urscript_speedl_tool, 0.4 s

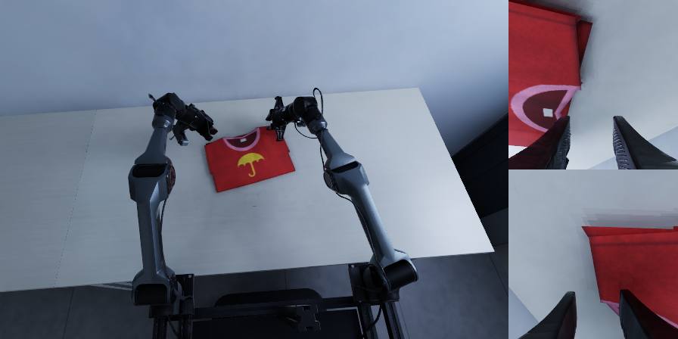R 46 856 632, -48 83 29, 1 34 -94, 33. L -172 817 588, 46 86 23, -48 2 88, 33. Camera 897, -1 89 45, 100 2 0

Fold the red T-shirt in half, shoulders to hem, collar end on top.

speedl(in_tool([0.014, -0.063, -0.107, 0.08, 0.00, -0.04]), a=5) # right
rq_move(167) # right
speedl(in_tool([0.012, 0.012, -0.126, -0.12, 0.00, 0.05]), a=5) # left
rq_move(168) # left
